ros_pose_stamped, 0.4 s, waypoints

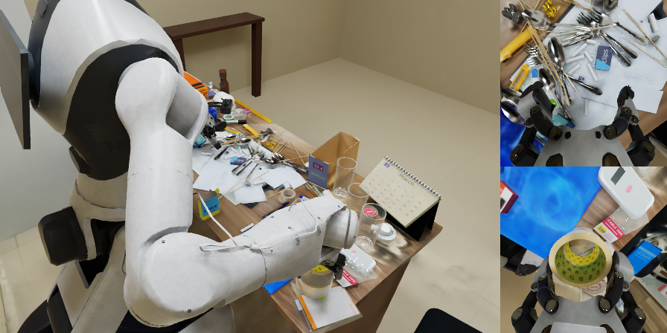R 245 -433 86, 27 21 -94, 61 -79 0, 102. L 381 198 78, 48 -39 -79, -64 -77 0, 120. Camera -190 -734 784, 48 63 -61, 80 -60 0
right_pose: {position: {x: 0.2447, y: -0.4334, z: 0.0864}, orientation: {x: -0.931, y: -0.319, z: -0.166, w: 0.057}}
right_gripper: {position: 0.1019}
left_pose: {position: {x: 0.3809, y: 0.1977, z: 0.0784}, orientation: {x: 0.889, y: -0.323, z: 0.307, w: 0.109}}
left_gripper: {position: 0.1202}

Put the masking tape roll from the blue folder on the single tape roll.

right_pose: {position: {x: 0.2443, y: -0.4342, z: 0.0803}, orientation: {x: -0.931, y: -0.319, z: -0.167, w: 0.056}}
right_gripper: {position: 0.1202}
left_pose: {position: {x: 0.3809, y: 0.1977, z: 0.0784}, orientation: {x: 0.889, y: -0.322, z: 0.307, w: 0.109}}
